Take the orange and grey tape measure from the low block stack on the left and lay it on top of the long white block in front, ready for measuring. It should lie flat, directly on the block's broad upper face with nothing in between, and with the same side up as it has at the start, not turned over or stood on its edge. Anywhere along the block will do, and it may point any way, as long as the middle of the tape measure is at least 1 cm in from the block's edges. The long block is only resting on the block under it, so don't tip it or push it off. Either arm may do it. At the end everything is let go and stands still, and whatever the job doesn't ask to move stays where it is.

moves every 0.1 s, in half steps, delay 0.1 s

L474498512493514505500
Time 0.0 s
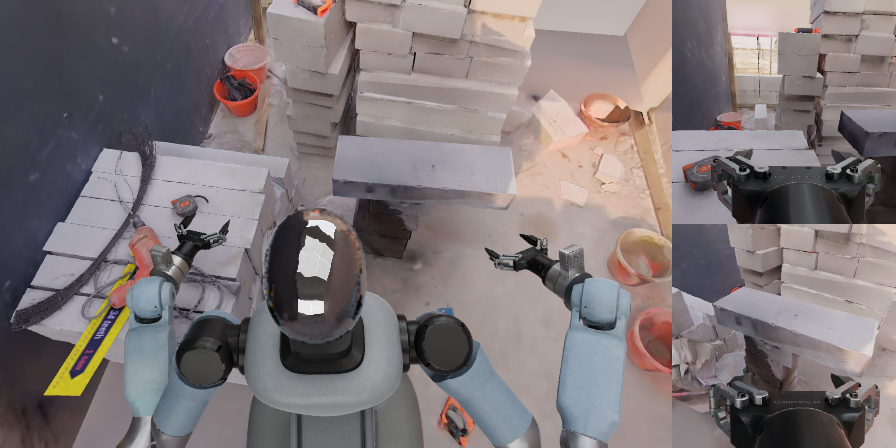C560 R598740373470557576593501537104e593714230 L405745400525530592597497475104e390749246

L450498526487526512500
L419498537485526518500e356398562
L422502536483528514500e363376563
L422514534481528516500
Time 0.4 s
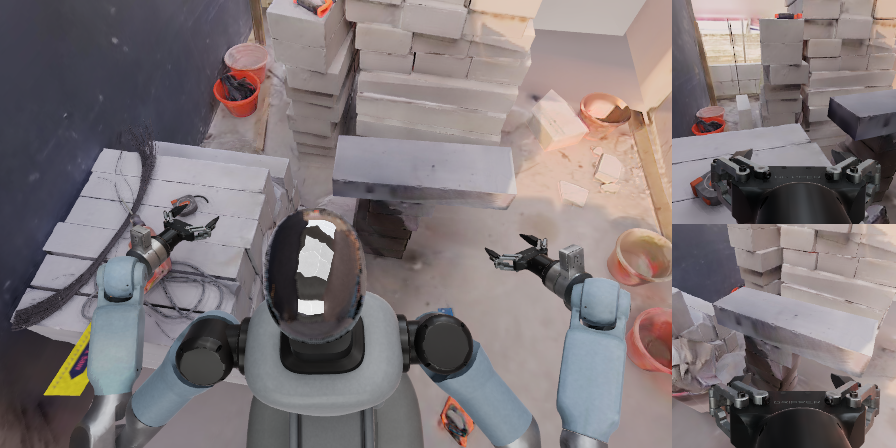C560 R598740373470557576593501537104e593714230 L397744405539540583590501456104e371736255

L418516535481528516500
L419516534483528517500e425388586
L419516534484528516500e438384592
L423524532483528514495
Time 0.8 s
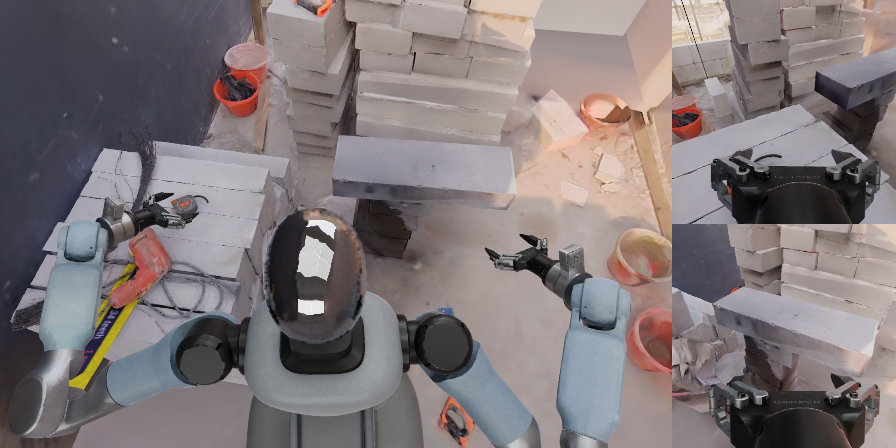C560 R598740373470557576593501537104e593714230 L384746411552554566577505436104e353713272

L421528535481526516495
L420530532481526516494
L422530531481526516500
L426536526481524516500
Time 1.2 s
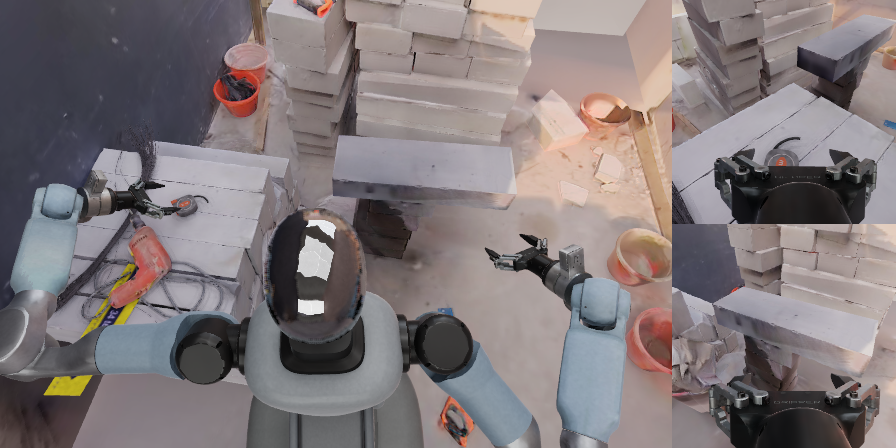C560 R598740373470557576593501537104e593714230 L371750418559566547560504420098e347690295

L431536523481520516500
L453526510489510509500
L476512503
L493506496
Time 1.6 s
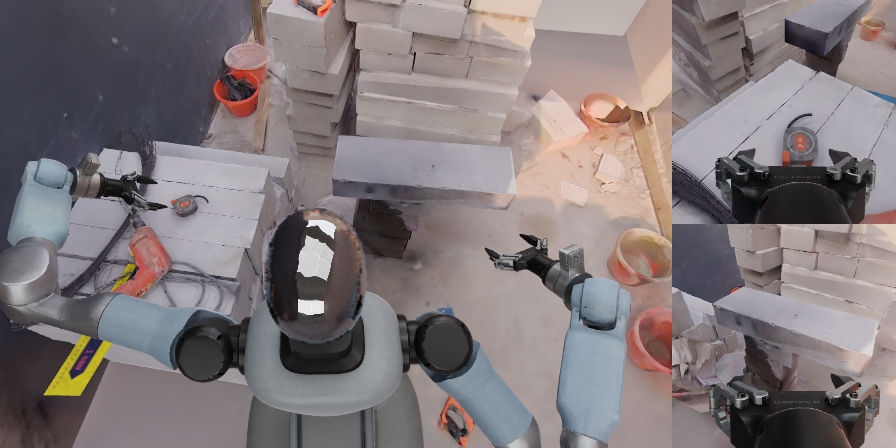C560 R598740373470557576593501537104e593714230 L362754421559574534549501413097e350677316

hold
hold
L523520498500500500494
L547536497500500500494
L552538494
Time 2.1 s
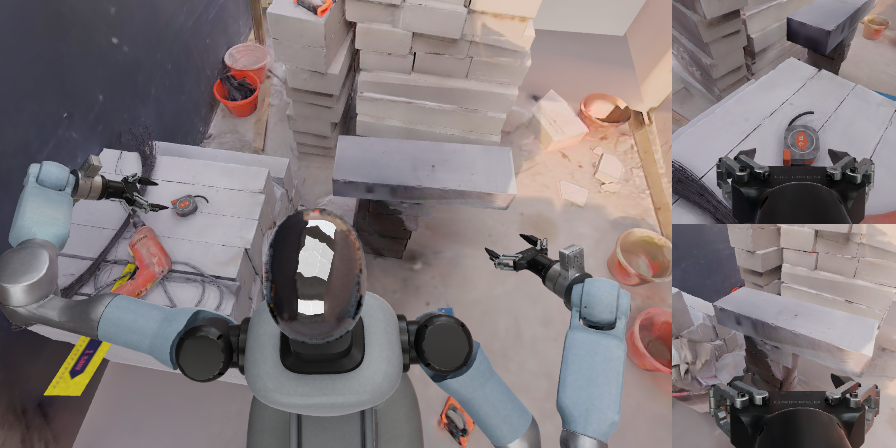C560 R598740373470557576593501537104e593714230 L364757422558574534550501413094e350677315

L540534499498502499495
L527536502
L521534502
L519526503
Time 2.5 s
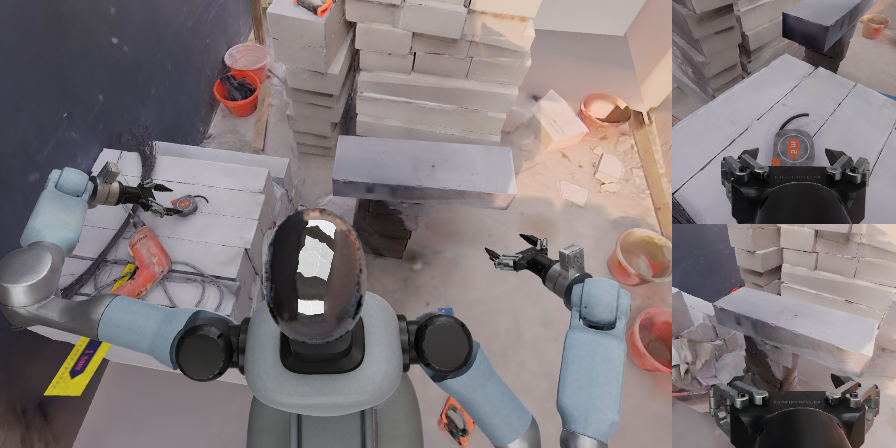C560 R598740373470557576593501537104e593714230 L370764422558574534550500413089e350678315

L514522502499500502495
L512520502500500500495
L509518502
L507516501
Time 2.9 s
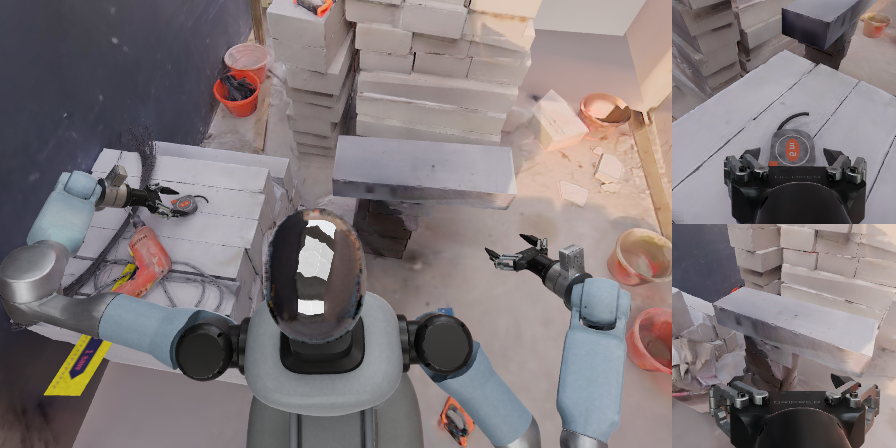C560 R598740373470557576593501537104e593714230 L373768423558574534550500413085e350679317

L506514502
L506514502
L506510502
L502506501500502500460
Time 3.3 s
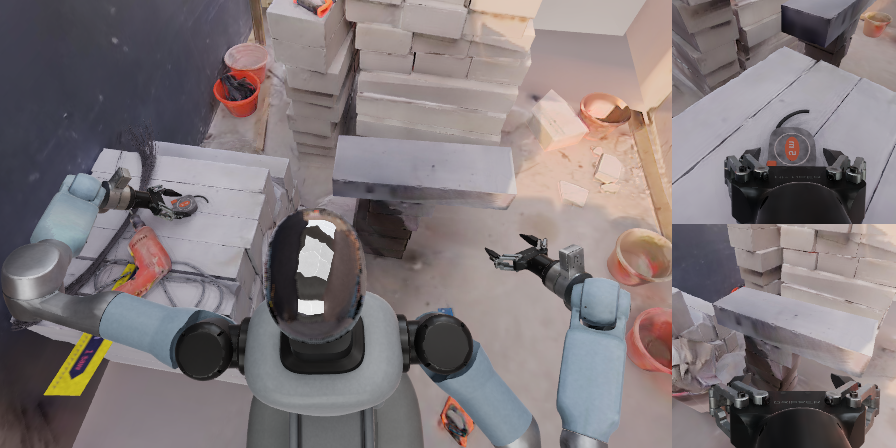C560 R598740373470557576593501537104e593714230 L374771423558574534550500413084e351679318

L502502501500500500460
L500500500499500502460
L500500500500500500460
L500500500500500500460
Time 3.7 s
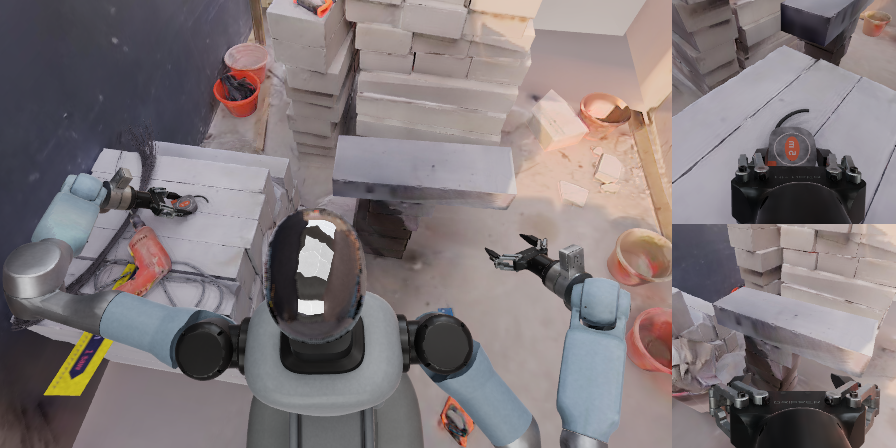C560 R598740373470557576593501537104e593714230 L374771423558574533550500413061e351679319

L500500500500500500460
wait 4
L502478501
L504456501
L527436512
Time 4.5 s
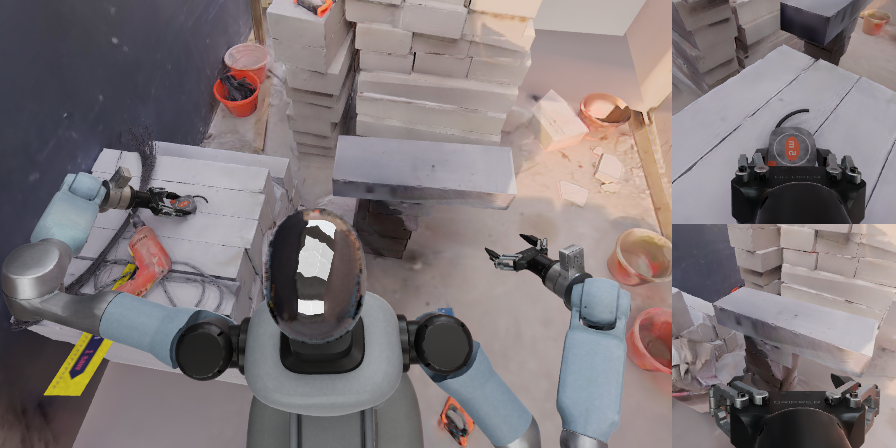C560 R598740373470557576593501537104e593714230 L374769423558575533550500413061e351679318

L547430516
L580436523503498500490
L600448530503494500490
L622464529503496497490
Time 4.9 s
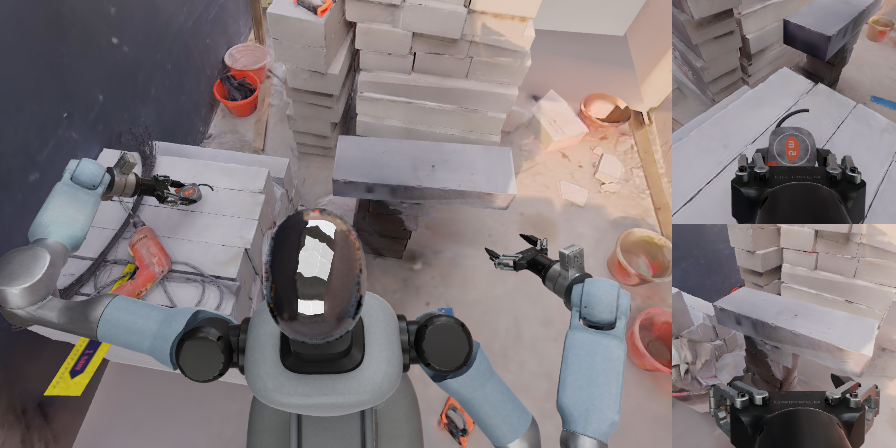C560 R598740373470557576593501537104e593714230 L384758426556575535553500415061e350676315

L629472530503496497490
L630482529500496500490
L630486529500496500490
L629490527500494500490
